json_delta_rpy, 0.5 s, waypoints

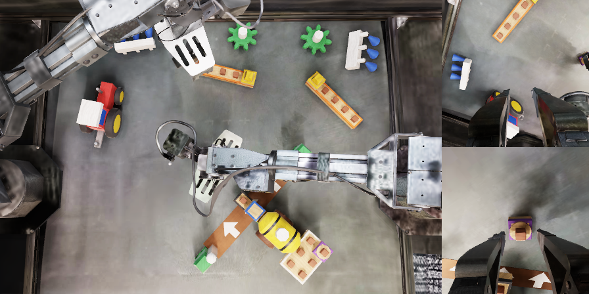R 43 1 34, -1 -1 -100, 86 -51 -1, 36. L 238 63 238, 1 -2 -100, -86 -50 0, 26. Camera -6 -8 861, 12 1 -99, 0 -100 -1

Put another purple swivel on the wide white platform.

{"right": {"position": {"x": 0.0, "y": 0.7, "z": -3.4}, "rotation": {"roll": 0.6, "pitch": 0.0, "yaw": 0.0}, "grip": 0.00}, "left": {"position": {"x": 0.1, "y": -0.3, "z": 0.2}, "rotation": {"roll": -0.1, "pitch": 0.0, "yaw": 0.0}, "grip": 0.42}}
